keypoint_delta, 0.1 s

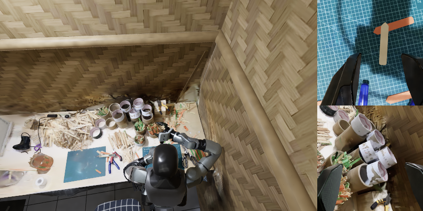R -5 882 395, -82 30 49, 14 -72 68, 67. L 68 1168 277, 54 84 -9, -14 -1 -99, 43. Camera 1208, 1 84 54, 100 -1 0

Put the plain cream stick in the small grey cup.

R500500500499503497500496503 L503500497500498494504498502
